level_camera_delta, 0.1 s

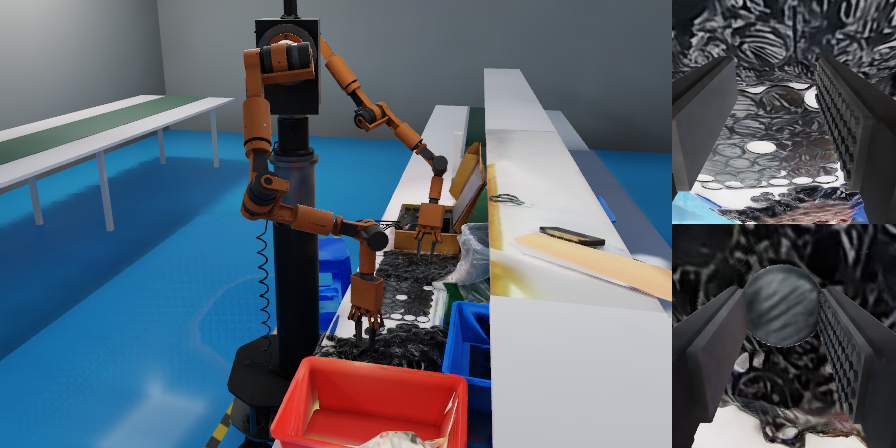R 79 853 1409, -1 100 0, 80 1 -60, 33. L 317 832 1944, -19 87 -46, 92 -1 -39, 37. Base. Camera 909, 0 34 94, 100 0 0

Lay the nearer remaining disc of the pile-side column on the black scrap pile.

R501502501500500500497 L500500500500500500501
